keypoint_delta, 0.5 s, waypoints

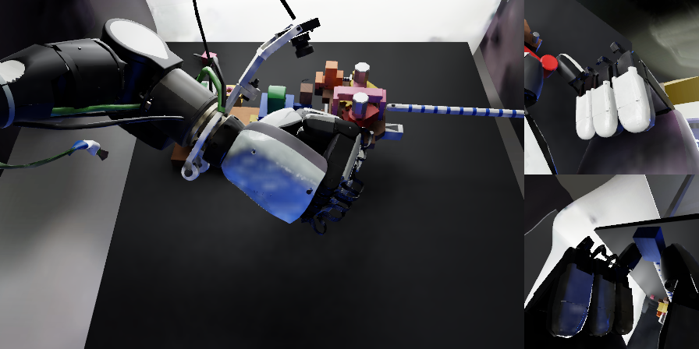R 345 365 322, -46 88 10, -13 5 -99, 20, tips 40 94 67, 43 48 72, 23 74 4, 38 72 -10, 49 71 -26. L 81 370 294, 53 70 48, 55 15 -82, 13, tips 35 -91 72, 34 -51 73, 17 -76 7, 31 -76 -4, 42 -80 -24. Camera 463, -2 83 56, 100 3 0

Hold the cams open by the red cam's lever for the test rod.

R474500503498500482503499523t500500500i500500500m500500500 L501500499493498510507502489t500500500m500500500
